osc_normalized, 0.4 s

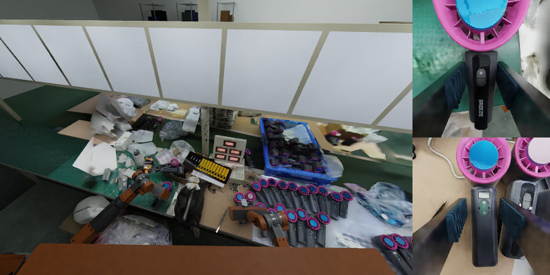R 371 -183 37, 51 1 -86, 2 -100 0, 41. L 445 266 29, 20 -9 -98, -42 -91 0, 34. Base. Camera 57 -1 821, 75 1 -66, 1 -100 0

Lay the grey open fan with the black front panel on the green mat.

[0.042, -0.004, -0.079, 0.000, 0.000, 0.000, 1.00, 0.014, -0.006, -0.020, -0.006, -0.014, -0.004, -0.25, 0.000, 0.000, 0.002]
